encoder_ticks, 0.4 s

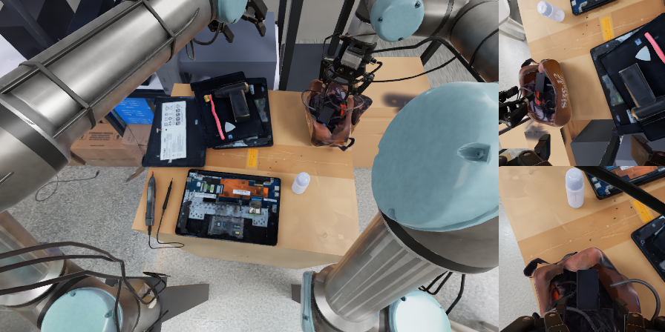R joints 80 -71 91 -95 -85 19, 555 -244 164, -23 12 -97, 48 88 -1, 55. L joints 62 -70 78 -113 -113 -15, 627 5 304, 3 -46 -89, 28 86 -43, 88. Camera 76 0 759, 40 0 -92, 0 -100 0
2962,1235,3078,971,1076,2260,55,2757,1252,2936,759,760,1880,88

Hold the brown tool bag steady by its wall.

2962,1235,3078,971,1076,2260,55,2713,1483,2797,715,628,1880,88
